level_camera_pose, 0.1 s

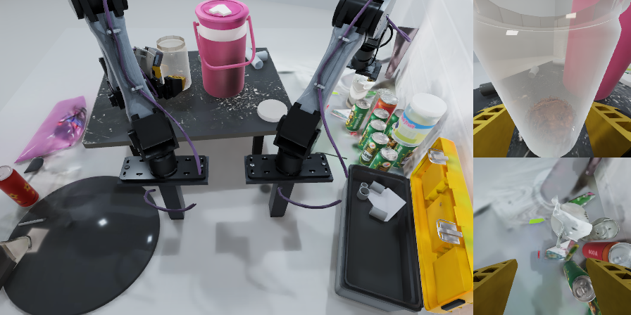R 450 561 887, 23 85 47, 89 1 -46, 92. L -188 487 749, 72 9 69, 69 -4 -72, 85. Camera 749, 2 76 64, 100 -2 0
R613640472523585547589501454092 L453622437572509569569496428085

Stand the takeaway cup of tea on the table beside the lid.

R619645471530587540581499441093 L454621436574509567568495427045
